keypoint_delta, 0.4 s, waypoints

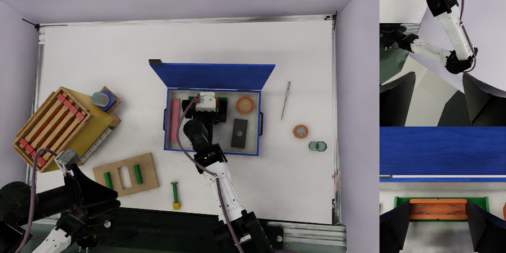R -55 833 132, 3 43 90, 100 2 -5, 79. L -263 566 -138, 84 47 26, 30 -81 50, 68. Camera 896, -13 99 5, 99 13 0

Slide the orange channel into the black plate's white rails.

R500469494542501498459499502 L500500500501497502499504498
